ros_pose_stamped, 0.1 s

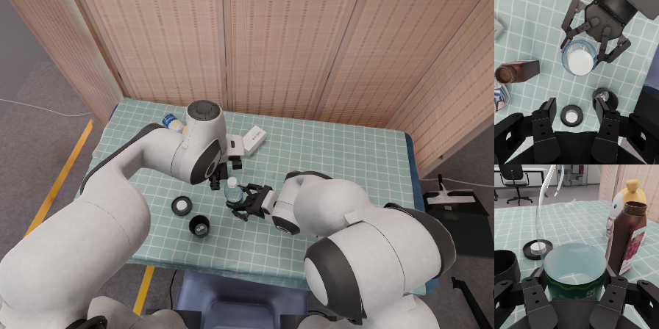R 443 44 108, 43 83 -36, 89 -45 3, 61. L 439 100 266, 0 0 -100, -99 -15 0, 49. Camera 63 7 1041, 48 -1 -88, 3 -100 2
right_pose: {position: {x: 0.4430, y: 0.0437, z: 0.1084}, orientation: {x: -0.698, y: -0.441, z: -0.487, w: 0.286}}
right_gripper: {position: 0.0613}
left_pose: {position: {x: 0.4387, y: 0.0996, z: 0.2659}, orientation: {x: -0.757, y: 0.653, z: 0.000, w: 0.002}}
left_gripper: {position: 0.0492}

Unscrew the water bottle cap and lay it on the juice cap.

right_pose: {position: {x: 0.4428, y: 0.0444, z: 0.1011}, orientation: {x: -0.699, y: -0.434, z: -0.488, w: 0.291}}
right_gripper: {position: 0.0217}
left_pose: {position: {x: 0.4392, y: 0.0921, z: 0.2706}, orientation: {x: -0.738, y: 0.675, z: 0.000, w: 0.002}}
